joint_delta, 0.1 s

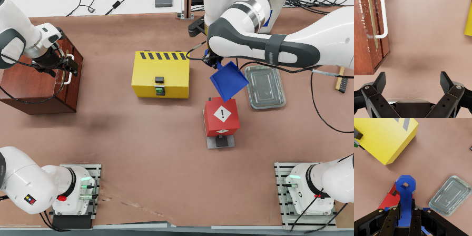R joints 20 12 26 -100 -7 105 11, 428 -123 309, -5 -9 -99, 60 -80 4, 21. L joints -38 -29 30 -142 15 114 -18, 404 483 303, 0 0 -100, -1 -100 0, 88. Camera -39 5 1038, 32 4 -95, -1 -100 -5

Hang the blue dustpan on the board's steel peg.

R472464483462515545483479
